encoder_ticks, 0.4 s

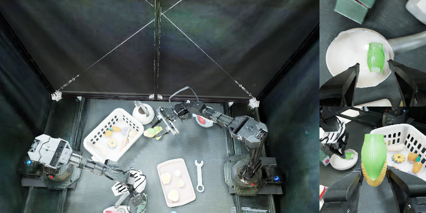R joints -42 18 13 82 69 -117, 146 10 192, -54 78 -31, 82 57 0, 33. L joints -12 12 22 0 55 43, -67 108 42, 0 -1 -100, -56 83 -1, 46. Camera -236 -7 1249, 44 -1 -90, 3 -100 3
1570,2248,2192,2977,2831,720,33,1914,2184,2301,2047,2673,2542,46

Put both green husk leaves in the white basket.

1569,2257,2200,2980,2834,724,9,1920,2204,2311,2047,2646,2550,46
